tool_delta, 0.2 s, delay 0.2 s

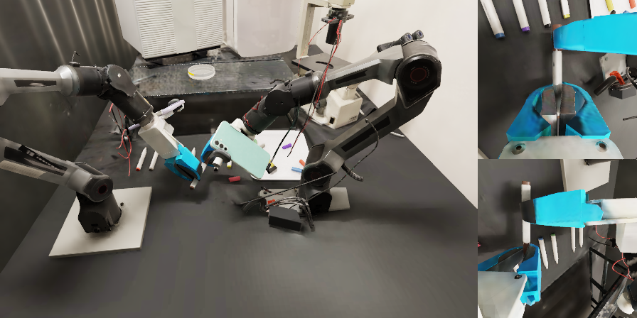R -95 509 629, -62 75 21, -73 -66 20, 9. L -120 507 561, 53 85 0, 82 -52 -24, 10. Camera 569, -1 62 78, 100 1 0

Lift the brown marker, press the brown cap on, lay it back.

R498497499502499505491 L491499501499497500490
